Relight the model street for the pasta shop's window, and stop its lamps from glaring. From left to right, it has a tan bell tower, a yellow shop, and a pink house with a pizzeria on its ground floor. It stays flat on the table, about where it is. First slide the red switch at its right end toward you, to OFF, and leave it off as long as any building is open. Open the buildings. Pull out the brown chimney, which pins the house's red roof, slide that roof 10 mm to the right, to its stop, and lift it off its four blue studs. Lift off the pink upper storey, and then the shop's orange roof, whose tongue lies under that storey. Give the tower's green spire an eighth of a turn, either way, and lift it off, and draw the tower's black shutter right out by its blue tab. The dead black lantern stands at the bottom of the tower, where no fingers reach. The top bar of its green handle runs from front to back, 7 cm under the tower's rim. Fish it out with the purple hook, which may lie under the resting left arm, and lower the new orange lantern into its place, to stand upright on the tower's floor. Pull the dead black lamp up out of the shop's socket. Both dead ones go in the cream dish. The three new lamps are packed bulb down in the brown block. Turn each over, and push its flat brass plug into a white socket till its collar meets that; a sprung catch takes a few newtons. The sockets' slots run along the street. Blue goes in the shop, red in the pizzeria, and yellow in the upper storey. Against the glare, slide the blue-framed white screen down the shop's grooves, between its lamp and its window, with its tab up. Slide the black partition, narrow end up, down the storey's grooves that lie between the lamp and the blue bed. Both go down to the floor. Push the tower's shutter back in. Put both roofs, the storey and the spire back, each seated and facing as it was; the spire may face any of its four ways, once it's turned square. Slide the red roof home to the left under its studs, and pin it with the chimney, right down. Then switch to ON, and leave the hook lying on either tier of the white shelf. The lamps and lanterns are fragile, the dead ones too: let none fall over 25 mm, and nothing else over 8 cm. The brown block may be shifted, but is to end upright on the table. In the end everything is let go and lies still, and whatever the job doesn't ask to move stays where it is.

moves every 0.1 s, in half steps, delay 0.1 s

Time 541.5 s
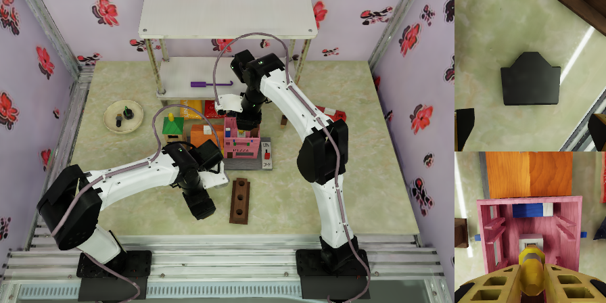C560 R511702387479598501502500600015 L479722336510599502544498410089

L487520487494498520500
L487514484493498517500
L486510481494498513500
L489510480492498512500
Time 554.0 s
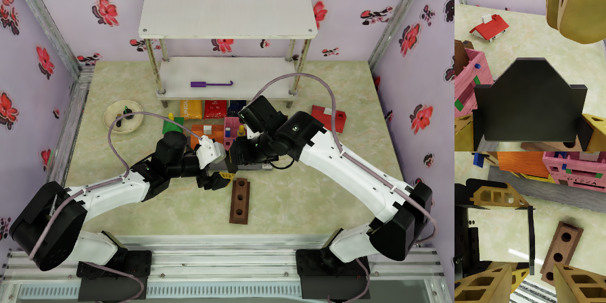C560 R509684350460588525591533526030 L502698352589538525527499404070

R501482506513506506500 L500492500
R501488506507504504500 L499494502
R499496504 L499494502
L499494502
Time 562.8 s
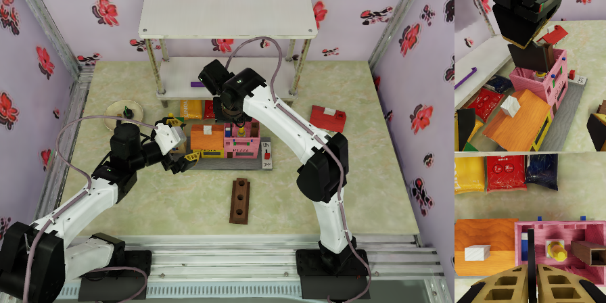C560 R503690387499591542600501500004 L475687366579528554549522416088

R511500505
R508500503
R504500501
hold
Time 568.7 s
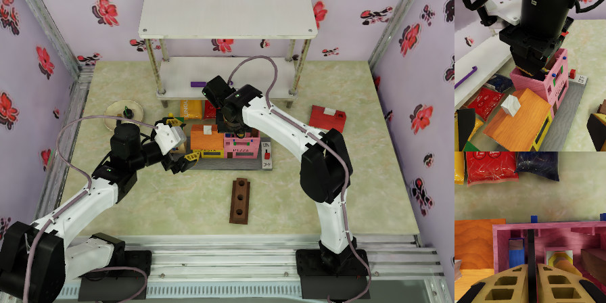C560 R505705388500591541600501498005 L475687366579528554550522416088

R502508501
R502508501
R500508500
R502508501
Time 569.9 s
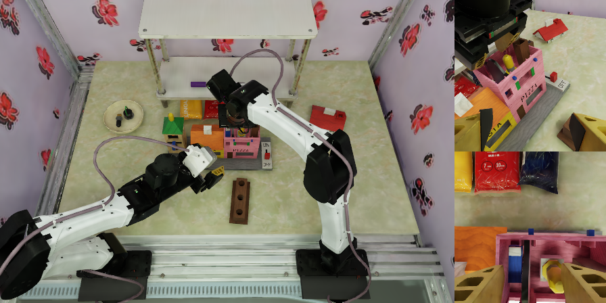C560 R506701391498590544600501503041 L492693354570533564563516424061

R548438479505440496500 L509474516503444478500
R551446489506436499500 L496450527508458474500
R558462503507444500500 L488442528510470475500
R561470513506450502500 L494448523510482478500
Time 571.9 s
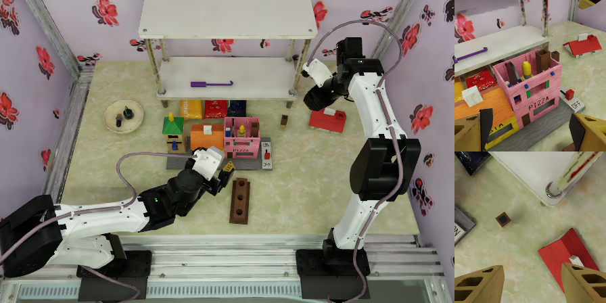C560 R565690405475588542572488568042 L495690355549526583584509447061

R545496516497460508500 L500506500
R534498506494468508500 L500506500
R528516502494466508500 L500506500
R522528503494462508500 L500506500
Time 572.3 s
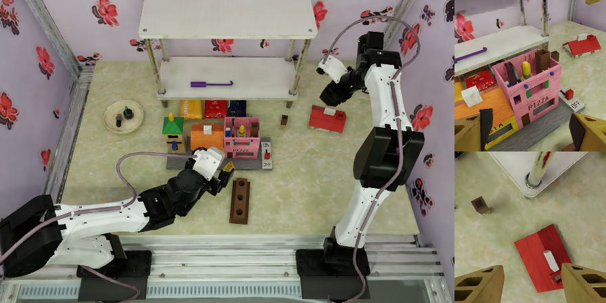C560 R577691410472587540562485577042 L495691355550526583584509447061

R531540511494458508500 L498506499
R520532509495466511500 L498506499
R511544505495466511500 L498506499
R496548502495466511500 L498506499
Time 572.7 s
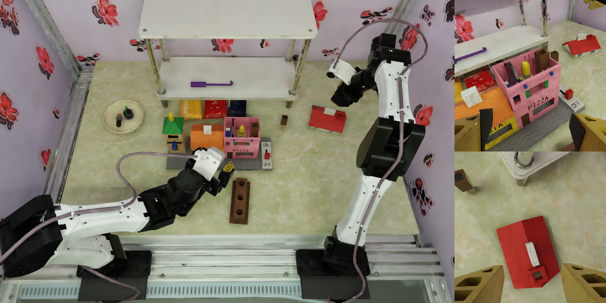C560 R586697414468588536550484585042 L495691355550526583584509447061

R493554507497466512500 L498506499
R496554507497470512500 L498506499
R490534500497478512500 L497504501
R486522503499482512500 L497506501
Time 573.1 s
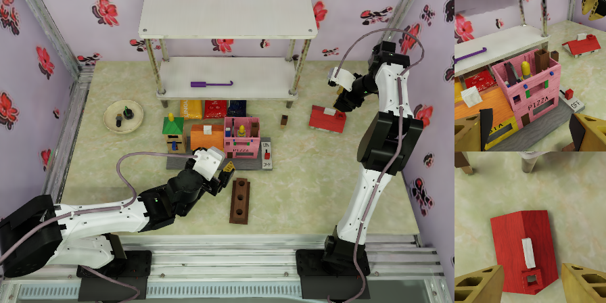C560 R589707415465589530539485591042 L495691355550526583584509447061

R484514506499484512500 L498504499
R484516509499484512500 L498504499
R486520507498486513500 L498504499
R484520502495488514500 L498504499
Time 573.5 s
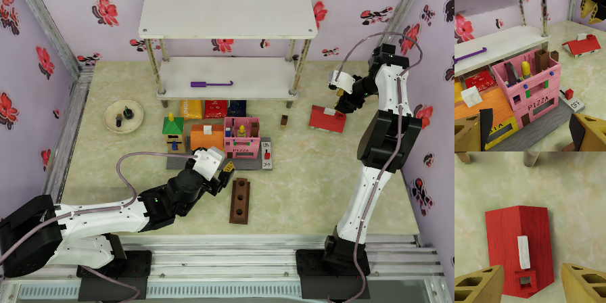C560 R590709416464588529533483593042 L495691355550526583584509447061

R483516500495490514500 L500504500
R483514500497490515500
R483514500495492514500
R483514500495492514500
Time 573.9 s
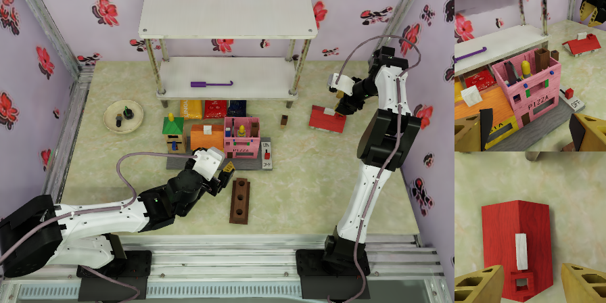C560 R591712417463589528529482594042 L495691354550526583584510447061

R481510499495494514500
R478504497495496514500
R478500497495496514500
R478500497495496514500
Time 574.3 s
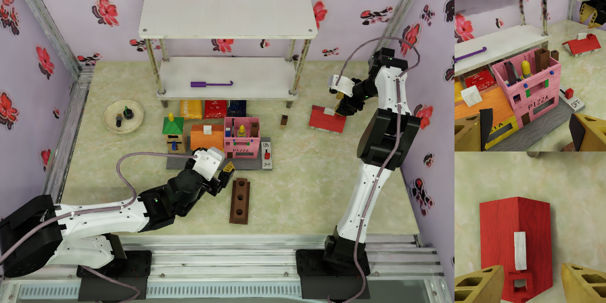C560 R592714417463589527527482595042 L495691354550526583584510447061

R478498497495496514500
R478500497494498515500
R480500494494498513500
R483502489493498510500
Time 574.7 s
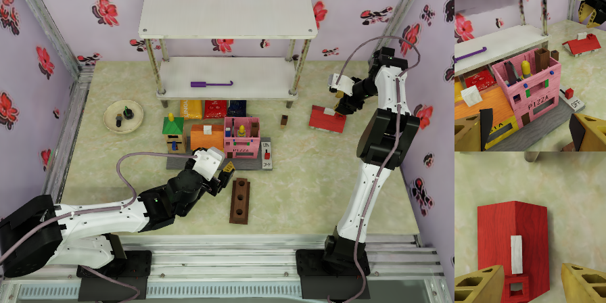C560 R591714418460587528527482595042 L495691354550526583584510447061

R488502489494500508500
R492500494
R497500498
hold
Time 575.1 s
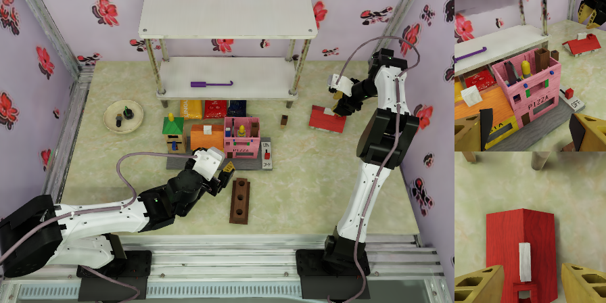C560 R589714417456586525527486595042 L495691354550526583584510447061

hold
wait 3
R496512502491500499500
R492522502480500501500
R489534498476500500500
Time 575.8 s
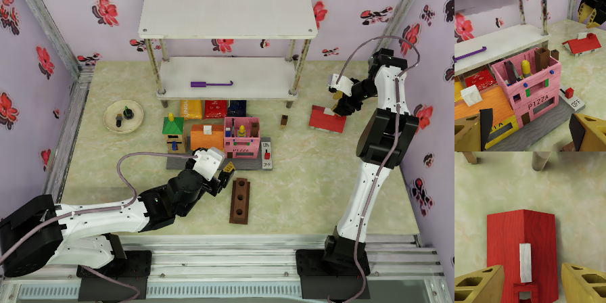C560 R589714418456586525527487595042 L495691354550526583584510447061

R490540486473500501500
R488538475474500499500
R489524480481500499500
R494518484488502497500
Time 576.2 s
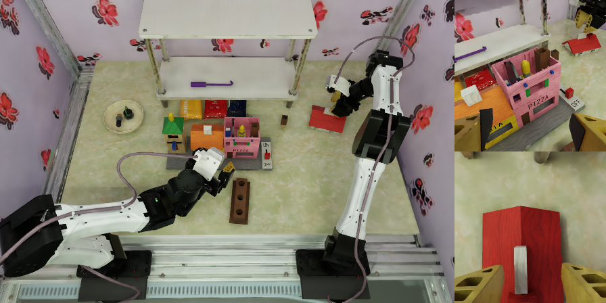C560 R589719419454587518527495596042 L495691354550526583584510447061

R495518489491502496500
R496522492493502496500
R497528493493502496500
R496530495496500495500
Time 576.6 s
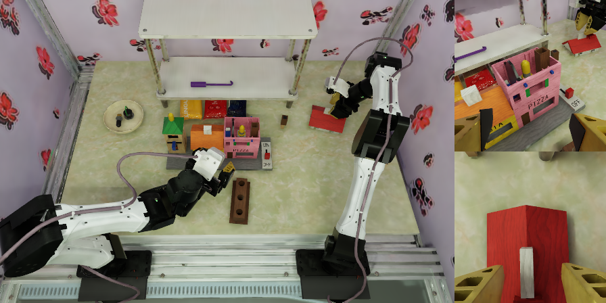C560 R589721418453587515527498596042 L495691354550526583584510447061

R499520502499500494500
R499514504500500493500
R499506504502500494500
R499506504502500494500
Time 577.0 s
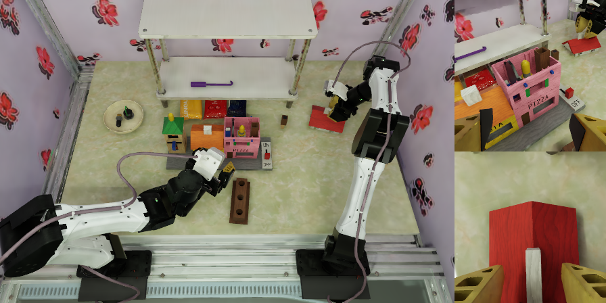C560 R588724417453587513527501596042 L495691354550526583584510447061

R499506504502500494500
R501506503500500493500
R499506502500500493500
hold
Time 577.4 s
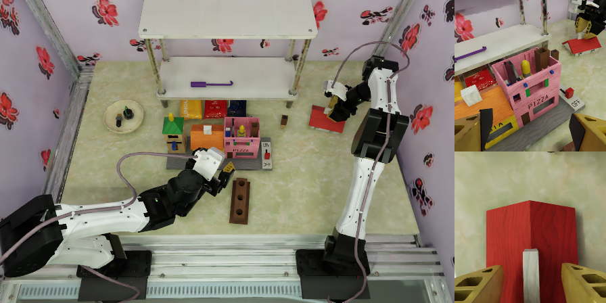C560 R588725417454588513527500596042 L495691354550526583584510447061

hold
R503490502
R503486502
R502486501
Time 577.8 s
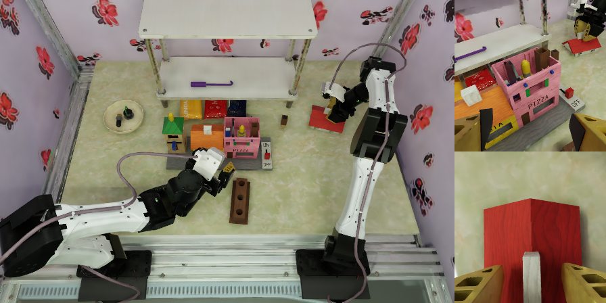C560 R588727417455589512527501596042 L495691354550526583584510447061

R502486501
R502486501
R502486501
R502486501
R502486501
R500488500
R500490500
R500494500
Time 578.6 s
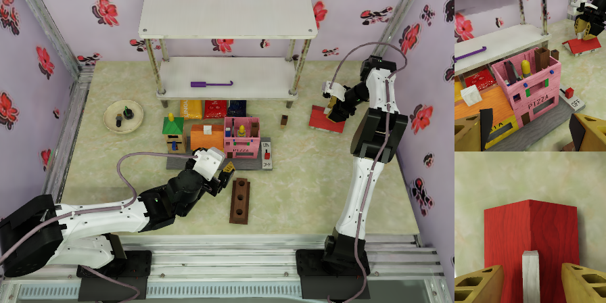C560 R588725417456589513527499596042 L495691354550526583584510447061

hold
hold
hold
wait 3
R498504499499500502460
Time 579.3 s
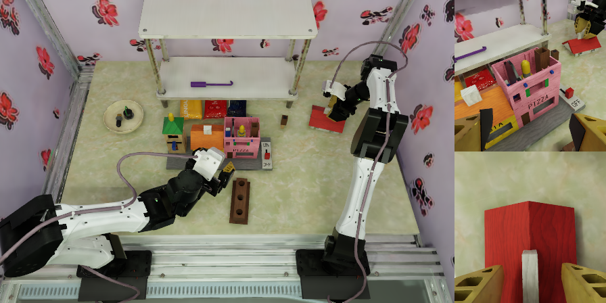C560 R588724417456589513527499596042 L495691354550526583584510447061

R498502499499500502460
R498502499499500502480
R498504499499500502492
R498504499499500502492
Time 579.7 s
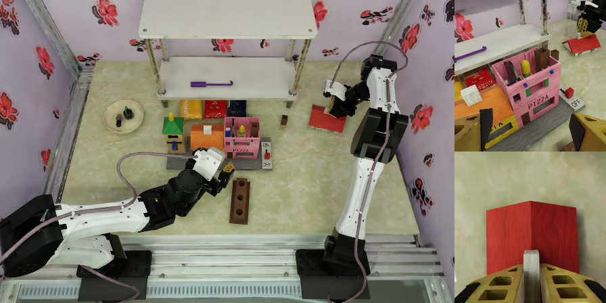C560 R588724417456589513527499596010 L495691354550526583584510447061

R498502499499500502492
R498504499
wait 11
R498476499
R498448496
R482416483507498500492
R465404462511496502492
R449394439515494503492
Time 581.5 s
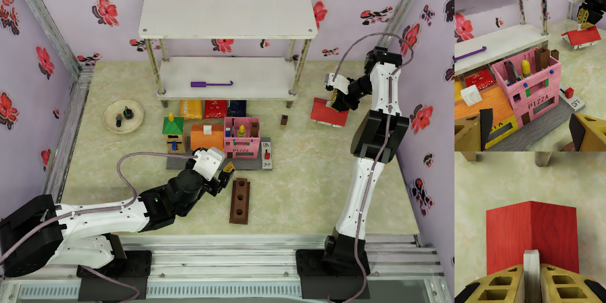C560 R588717417455588516527497596010 L495691354550526583584510447061

R439358447532492500492
R434342458544490499492
R433346464549492499492
R422374462538492501492
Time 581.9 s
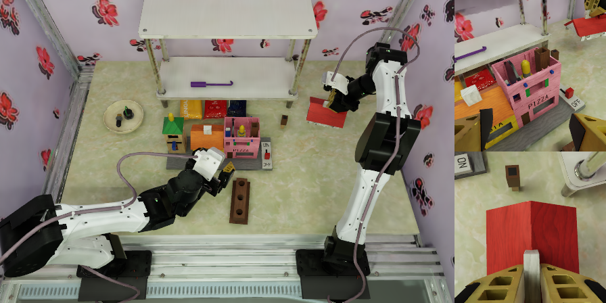C560 R578699406453586520523490597010 L495691354550526583584510447061

R413398458529492500492
R411428464519492501492
R414448463511492502492
R423460467506496502492
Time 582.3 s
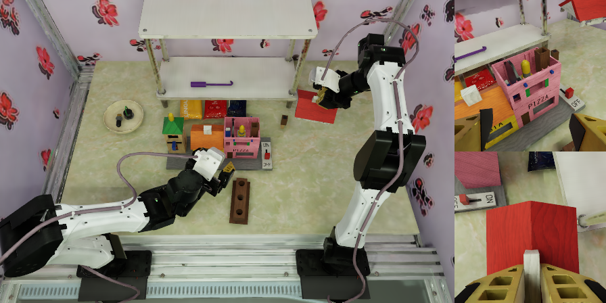C560 R564684397451584525516481597010 L495691354550526583584510447061

R451472479
R448478477502500501492
R440480474498500499492
R426484467497498498492
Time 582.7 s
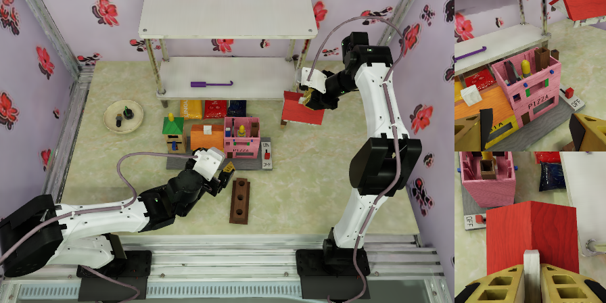C560 R554681394449583522513482598010 L495691354550526583584510447061

R443484471
R448486470498500496492
R447488471496500495492
R435490468493500496492
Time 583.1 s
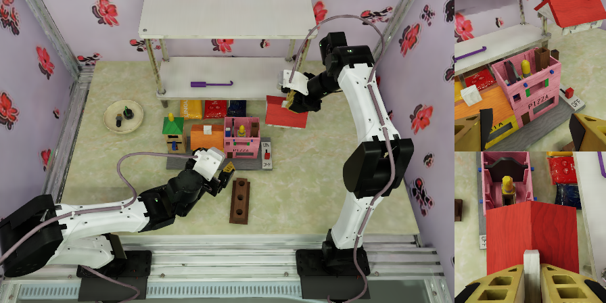C560 R542681390447583516508487599010 L495691354550526583584510447061

R448488474496500495492
R446488487501500496492
R444486501505502496492
R430488510507502497492
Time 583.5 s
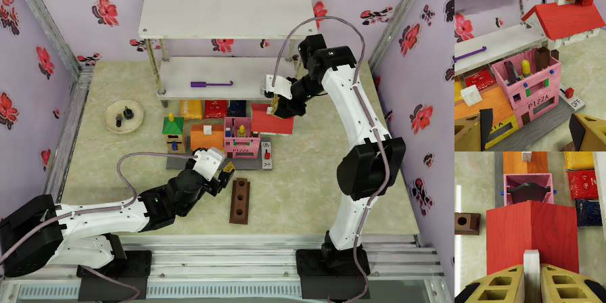C560 R531680385447584509504492600010 L495691354550526583584510447061

R442494514507502497492
R443508524505502496492
R450518531504504493492
R449518536504504493492
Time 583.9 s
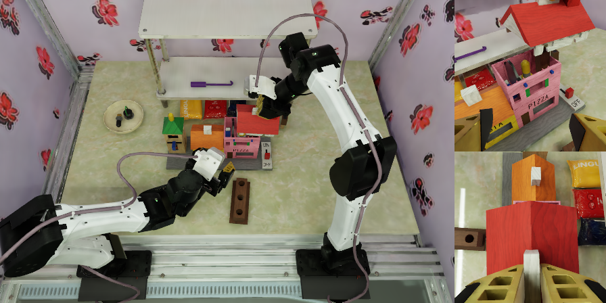C560 R521679383446584506500493600010 L495691354550526583584510447061

R458514530506504495492
R473520525503504492492
R489526524501506491492
R493530524500506490492
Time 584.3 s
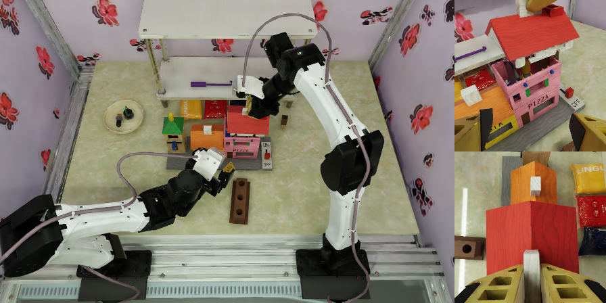C560 R514681384447585504499495600010 L495691354550526583584510447061

R495528521500506490492
R495524518501504491492
R497520515501504491492
R498522513500504490492
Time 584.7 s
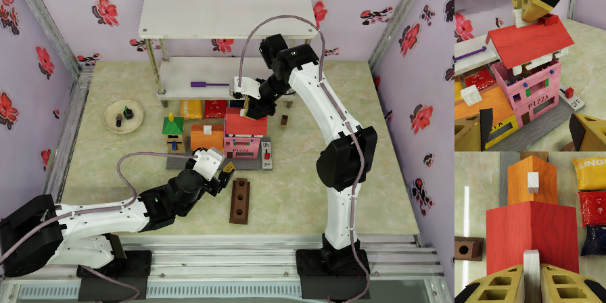C560 R513685386449586502500498600010 L495691354550526583584510447061

R498526513500504490492
R498528513498504489492
R498522513498504492492
R501518513500504493492
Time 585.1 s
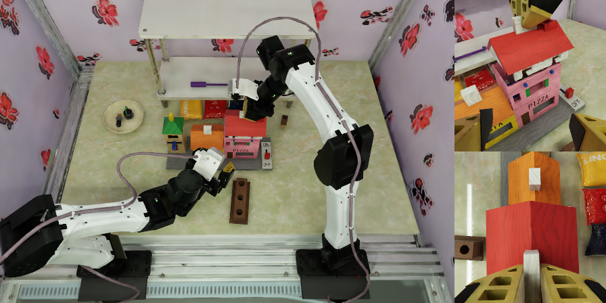C560 R512687386451587499500501600010 L495691354550526583584510447061

R501512513504502493492
R502508511504502493492
R502508511504502493492
R501508513506502495492
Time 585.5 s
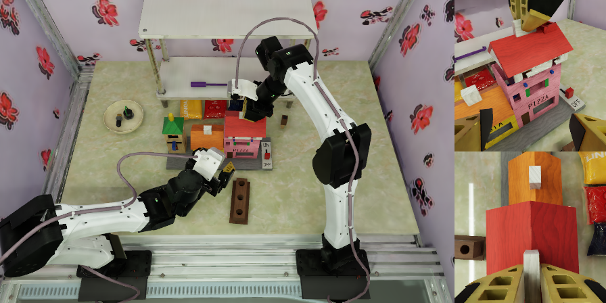C560 R512688386452588499501502600010 L495691354550526583584510447061

R500508510505502496492
R500508510
R499506509
R498506506
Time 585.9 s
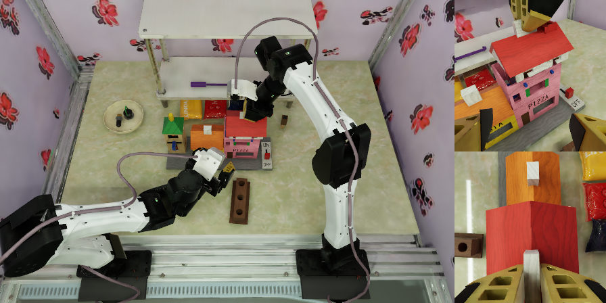C560 R513688386454589500501501600010 L495691354550526583584510447061

R498506506
R498506503
R498506503
R500504500
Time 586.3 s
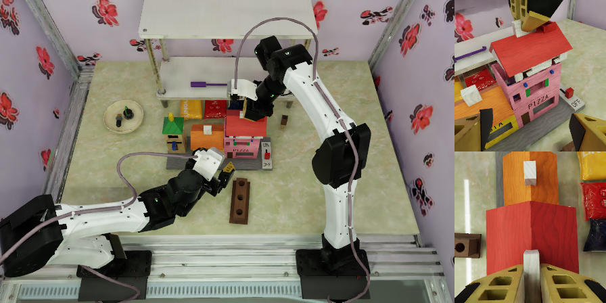C560 R513689387454589501502500600010 L495691354550526583584510447061

R498502499
hold
hold
hold
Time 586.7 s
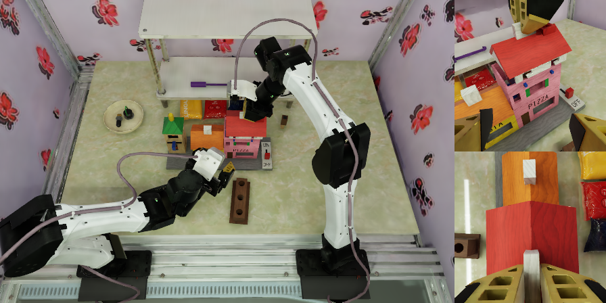C560 R513689387454589501502500600010 L495691354550526583584510447061

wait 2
R499502502
R498506503498500499492
R498510503496500499492
R498514503
R498512503
R499506502498500499492
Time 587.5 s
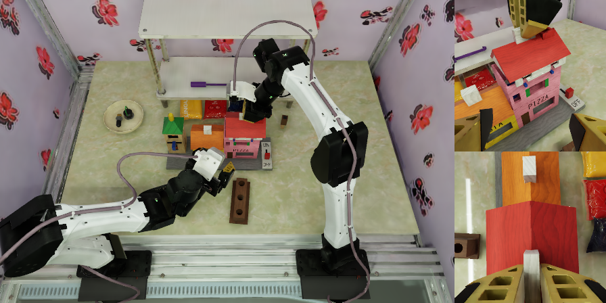C560 R512691387455589499502502600010 L495691354550526583584510447061

R499506502
R499506502
R501512503
R504516505502500501492
R504516505
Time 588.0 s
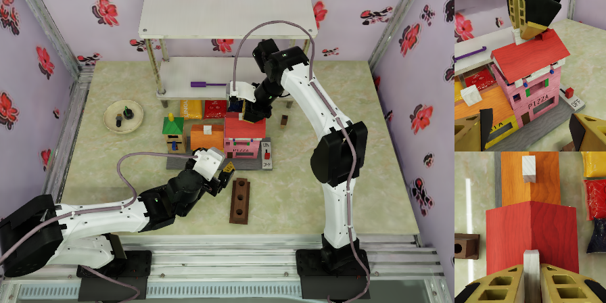C560 R512692387455589499502502600010 L495691354550526583584510447061

R504512505
R505506503507500504492
R505506503505500503492
R505506503
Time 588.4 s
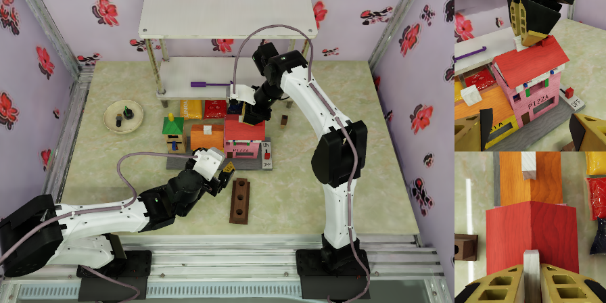C560 R512695387454589499502502600010 L495691354550526583584510447061

R505504503
R505504503
R505504503
R505504503
R505504503
R505504503
R505504503
R498504503
R493504500
R487504498
R486504500
R481504499
R475504498503498499492
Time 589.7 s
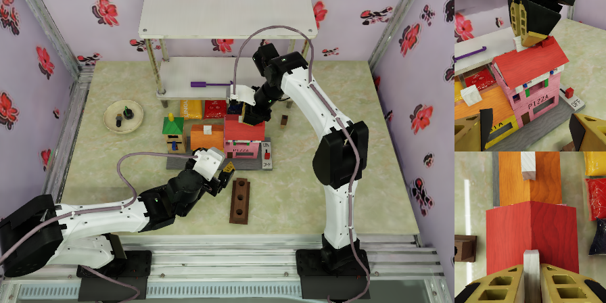C560 R512695387454589500502501600010 L495691354550526583584510447061

R478504497
R484502499
R493502500
R494502501
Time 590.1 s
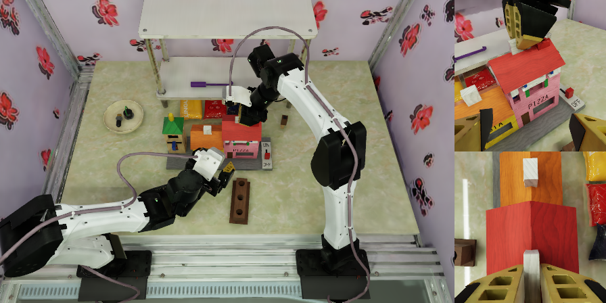C560 R510695387454589501501500600010 L495691354550526583584510447061

R494502501
R494502501
R494502501
R494502501
R494502501
R494502501500500500534
R494502501500500500534
R496502502500500500524
R507496504
R511492505
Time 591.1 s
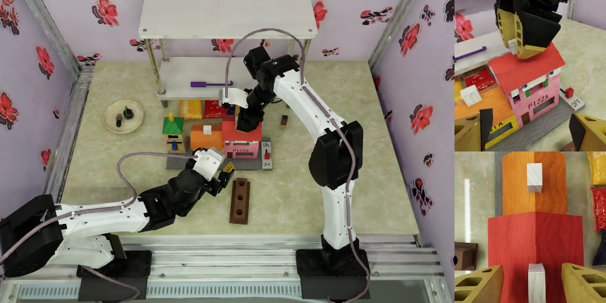C560 R507696386454589499500501600042 L495691354550526583584510447061

R509492504
R515466503
R522442503
R542430488500508507510
R565442462495512511510
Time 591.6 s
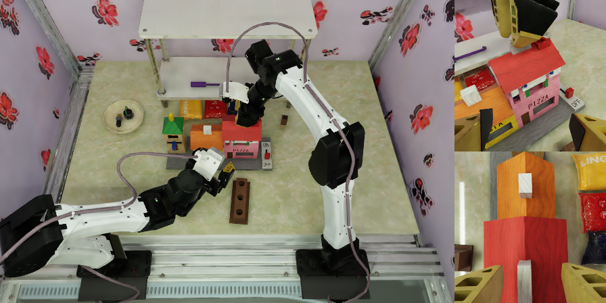C560 R508690389452588504501496600044 L495691354550526583584510447061

R583470467492512512506
R584462490503508514500
R578460517513504516500
R575474522514500515500
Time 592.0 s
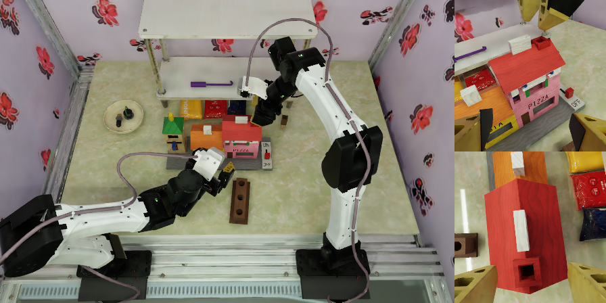C560 R520688389450586506511500599051 L495691354550526583584510447061

R572480525516496516500
R569476527519496515500
R564486531519494515500
R561502532515494513500
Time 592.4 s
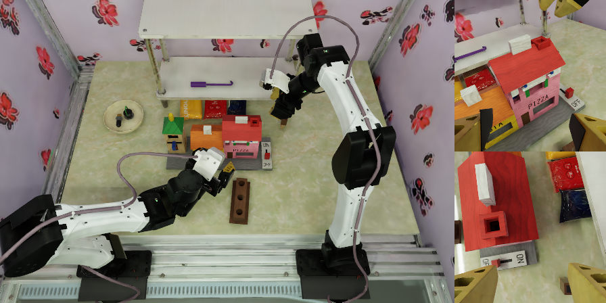C560 R534687396446583512516496599051 L495691354550526583584510447061

R555516533513494513500
R545544533505494511500
R535572534499496509500
R526586530494496508500
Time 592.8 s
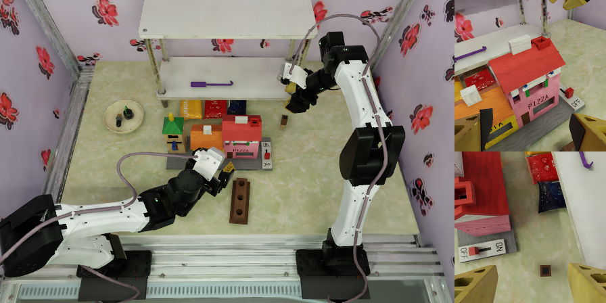C560 R544689402443580518519491598051 L495691354550526583584510447061

R519590525493496507500
R513582523496496507500
R509572518496496507500
R504564512497496505500
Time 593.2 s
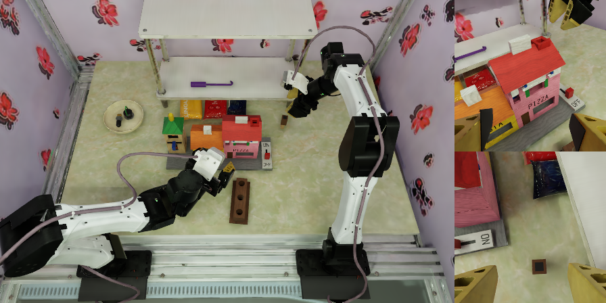C560 R548702407442580515520496598051 L495691354550526583584510447061

R501542506498496506500
R502536501497496505500
R503534502497496505500
R504538501497496505500
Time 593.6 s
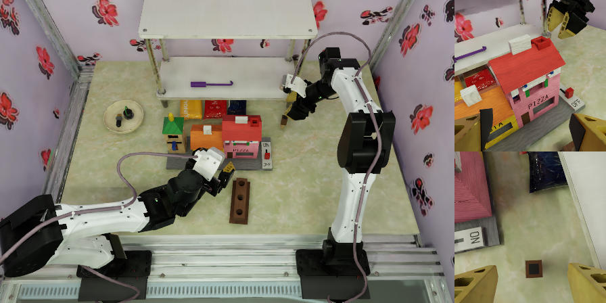C560 R548707409441580515520496598051 L495691354550526583584510447061

R504536501497496505500
R503530499497496505500
R502530497495496504500
R501530496495496504500
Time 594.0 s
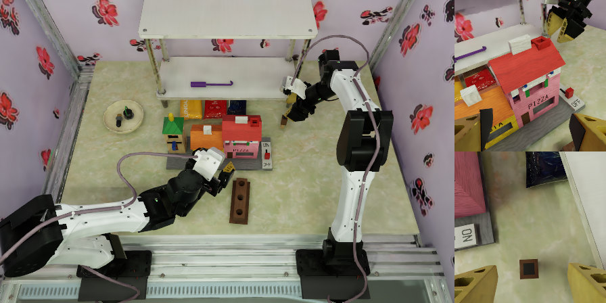C560 R549712410441580514520498598051 L495691354550526583584510447061

R502528497497496505500
R502522497497496505500
R502516494497496505500
R500512493498496503500
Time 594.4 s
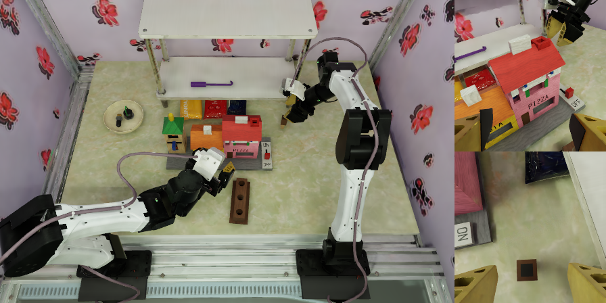C560 R549714411441580513520499598051 L495691354550526583584510447061

R500508493
R500506493
R500506493
R500506493
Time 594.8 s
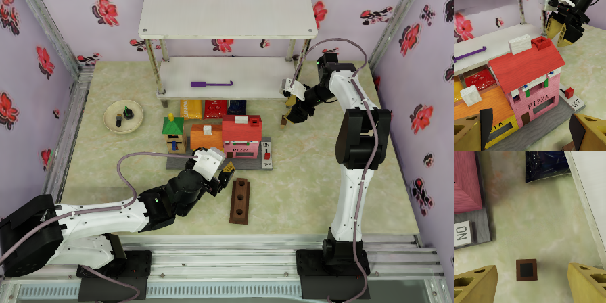C560 R549715411441580513520499598051 L495691354550526583584510447061

R500508493
R499508494
R499508494
R499504497
